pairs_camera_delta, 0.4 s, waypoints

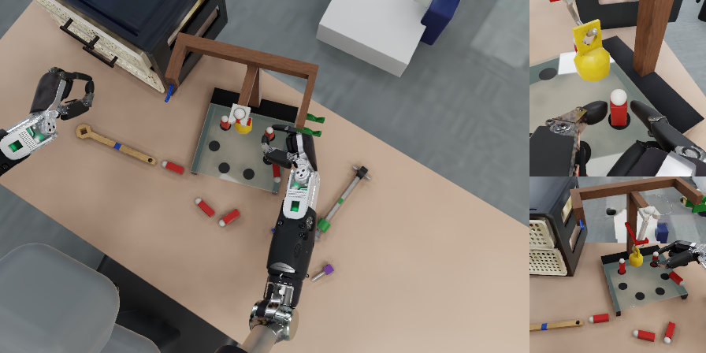R 10 -99 1090, -63 -48 61, 70 -69 18, 23, tips 23 26 159, 9 58 150, -2 34 79, -16 33 80, -26 24 71. L -384 -213 1072, 45 -53 72, -27 -85 -45, 0, tips -24 40 155, -10 48 144, 2 34 81, 17 32 80, 27 23 72. Camera 1097, 1 -23 -97

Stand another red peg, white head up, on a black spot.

R: position x=+4 y=+2 z=-7 rotation rx=+0.4 ry=+0.2 rz=+0.1 grip=+8 thumb thumb_x=+0 thumb_y=+0 thumb_z=+0 index index_x=+0 index_y=+0 index_z=+0 | L: rotation rx=+0.0 ry=-0.1 rz=-0.1 grip=-1 thumb thumb_x=+0 thumb_y=+0 thumb_z=+0
